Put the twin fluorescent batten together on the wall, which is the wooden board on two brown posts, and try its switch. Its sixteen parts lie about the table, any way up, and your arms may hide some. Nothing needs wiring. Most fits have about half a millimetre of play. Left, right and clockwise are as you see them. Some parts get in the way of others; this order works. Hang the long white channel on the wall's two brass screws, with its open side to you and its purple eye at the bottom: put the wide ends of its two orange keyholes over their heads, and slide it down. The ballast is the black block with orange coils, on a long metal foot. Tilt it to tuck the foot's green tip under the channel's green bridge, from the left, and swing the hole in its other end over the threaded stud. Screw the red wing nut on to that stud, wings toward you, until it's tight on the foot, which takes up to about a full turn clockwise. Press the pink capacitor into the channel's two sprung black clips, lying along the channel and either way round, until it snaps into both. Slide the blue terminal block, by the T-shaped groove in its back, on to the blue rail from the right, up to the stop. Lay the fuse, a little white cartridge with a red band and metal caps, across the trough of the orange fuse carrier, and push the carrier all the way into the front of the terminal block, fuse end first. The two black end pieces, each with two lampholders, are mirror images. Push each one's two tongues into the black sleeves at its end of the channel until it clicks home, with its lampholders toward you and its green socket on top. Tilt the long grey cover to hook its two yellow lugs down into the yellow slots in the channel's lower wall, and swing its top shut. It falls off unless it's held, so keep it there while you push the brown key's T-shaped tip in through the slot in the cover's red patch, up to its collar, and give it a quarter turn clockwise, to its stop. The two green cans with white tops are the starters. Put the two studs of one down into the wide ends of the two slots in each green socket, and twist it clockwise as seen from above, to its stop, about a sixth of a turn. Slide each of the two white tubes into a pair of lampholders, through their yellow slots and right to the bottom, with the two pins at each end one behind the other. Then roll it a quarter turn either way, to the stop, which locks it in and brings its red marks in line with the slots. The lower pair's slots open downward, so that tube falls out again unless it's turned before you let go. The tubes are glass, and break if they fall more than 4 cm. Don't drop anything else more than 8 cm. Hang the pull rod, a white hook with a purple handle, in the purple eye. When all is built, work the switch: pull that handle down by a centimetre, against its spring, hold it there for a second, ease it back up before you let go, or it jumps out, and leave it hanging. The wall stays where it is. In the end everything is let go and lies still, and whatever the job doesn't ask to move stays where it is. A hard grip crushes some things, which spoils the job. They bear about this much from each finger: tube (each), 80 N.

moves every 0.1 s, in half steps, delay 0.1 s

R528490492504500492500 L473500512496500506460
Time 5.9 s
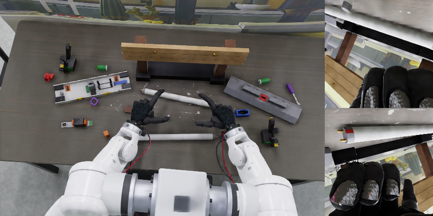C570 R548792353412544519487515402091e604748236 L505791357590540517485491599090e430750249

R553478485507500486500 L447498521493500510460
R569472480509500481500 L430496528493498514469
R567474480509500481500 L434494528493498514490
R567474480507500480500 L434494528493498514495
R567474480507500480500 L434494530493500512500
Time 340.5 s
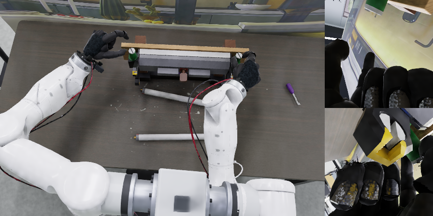C570 R575738388472525593404494473023e558757264 L474722390599510488515462591030e399696299

R502494502
R502494500
R502494500
R502494500
R500496500
hold
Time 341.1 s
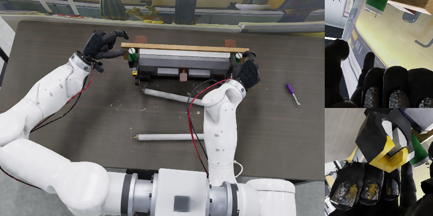C570 R575738388472525593404494473030e558757263 L474722390599510488515462591030e398696298

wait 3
R503492490512490503500 L501522480488494495500
R507484478526480504500 L499544458475488491500
R515496477516488503500e489500451 L500540464480494495500
R515500477516488503500e495498454 L502536462480494493500
R507488476526480506500 L499540456473488490500
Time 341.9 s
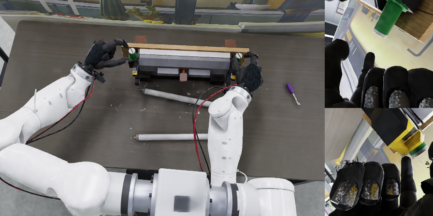C570 R575734386460509591409497460030e559758254 L473728384600504494507474596030e396696293

R515498477516490501500 L502538464480492493500
R515498477514490501500 L502536464480492493500
R507488476524480505500 L499542458473488492500
R513496481516488501500 L500536464480492493500
R513498481516488501500 L502534464480494493500
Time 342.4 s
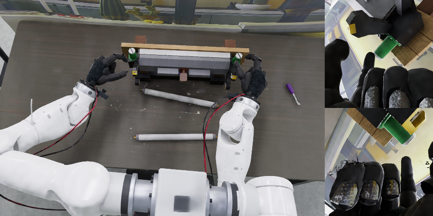C570 R577731380448492585415503448030e562757245 L473738374600497502498494600030e393696286

R507488476526480504500 L499542458473488492500
R513502481516490503500 L500536464480492493500
R502514466504488492500 L502536464480492493500
R485514445503478486500e546486439 L497544458473488492500
R493514458499484490500 L500536464480492493500
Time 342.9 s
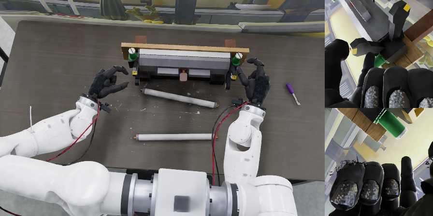C570 R577730374436482575423511437030e566756239 L473746367599493511490512599030e392696283

R490520459493488486500 L500530468482492493500
R479522445491486479500 L498534466480490493500
R479524447491486481500 L500538464480492493500
R477528449491484479500 L500538462478490493500
R471532446488482475500 L499544456473488492500
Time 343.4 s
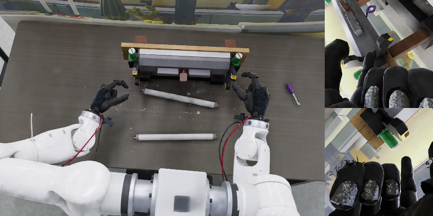C570 R572734362426496567434518427030e575751225 L473755358597490520484529594030e391696280

R477528455489488481500 L500536464478492493500
R474532464489488481500 L500538462478492493500
R464544462486484473500 L497544456473488492500
R472534474489488481500 L500536464480490493500
R471536482489490483500 L500534466480492493500
